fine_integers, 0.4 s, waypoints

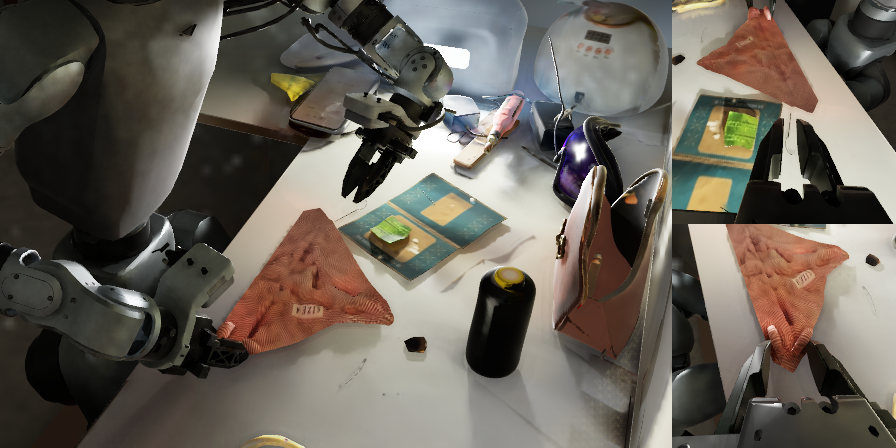R 137 -113 10, 23 67 -70, 95 -32 1, 37. L 162 157 31, -27 -72 -63, -93 36 -1, 13. Camera 478 -605 638, -32 72 -62, 91 41 0
13655,-11294,1045,-20692,-14886,-8700,3686,16222,15735,3101,13196,-19336,6392,1307

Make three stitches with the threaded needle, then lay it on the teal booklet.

13661,-11293,1049,-20700,-14913,-8697,0,15892,15825,1867,13486,-19181,6161,1400
